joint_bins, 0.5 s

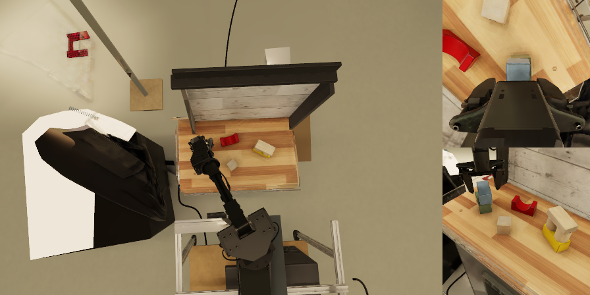R joints 25 14 21 1 54 151, 288 135 65, 1 0 -100, -80 60 -1, 51. Camera 172 86 910, 16 -1 -99, -5 -100 0

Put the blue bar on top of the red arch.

128 130 132 129 119 128 96
